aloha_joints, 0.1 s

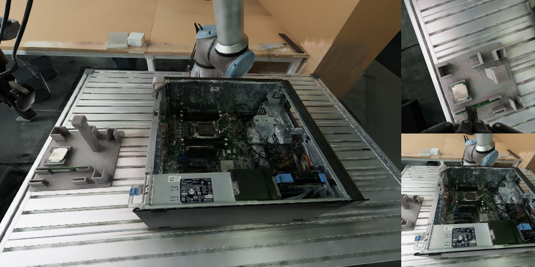R joints 30 -70 86 -106 -90 -39, 423 -472 200, 0 0 -100, 37 93 0, 0. Camera 740 -135 511, -62 12 -77, 9 99 8
[0.522, -1.224, 1.509, -1.852, -1.574, -0.674, 0.00]

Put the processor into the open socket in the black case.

[0.522, -1.224, 1.509, -1.852, -1.574, -0.674, 0.46]
